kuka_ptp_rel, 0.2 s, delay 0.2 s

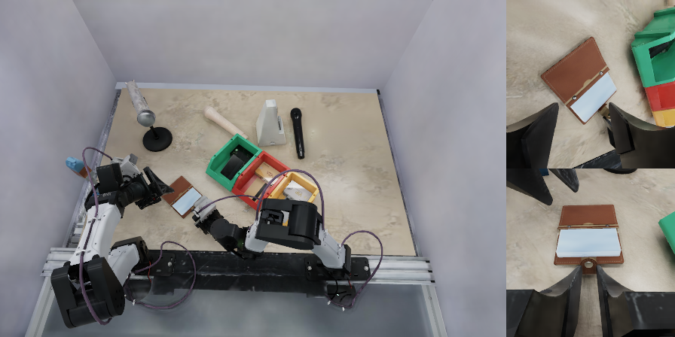R joints 79 122 43 68 32 2, 172 148 35, 67 72 -17, 74 -68 5, 19. L joints 16 52 24 -28 31 -22, 217 264 68, 61 -36 -71, 24 -77 60, 63. Camera -164 -41 950, 48 1 -88, 2 -100 1

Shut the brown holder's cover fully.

R: PTP_REL {A1 -0.12, A2 -0.15, A3 0.50, A4 -0.95, A5 -0.45, A6 -0.27}
R: GRIP(5.0)
L: PTP_REL {A1 0.44, A2 1.29, A3 -0.80, A4 1.70, A5 0.05, A6 0.48}
L: GRIP(61.7)
